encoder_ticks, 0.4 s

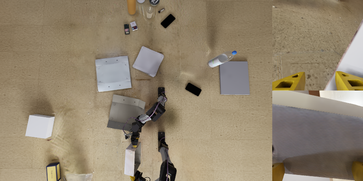R joints 45 117 55 60 -47 96, 265 203 160, -3 100 -2, -12 -3 -99, 75. L joints 61 101 65 -36 67 45, 299 458 152, 87 -34 -36, -18 -90 40, 35. Camera 264 -196 1237, 0 -8 -100, -100 -1 0
2556,3374,2670,2729,1515,3136,75,2740,3193,2784,1636,2816,2560,35

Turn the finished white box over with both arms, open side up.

2565,3350,2654,2730,1533,3339,33,2742,3162,2765,1575,2866,2592,36
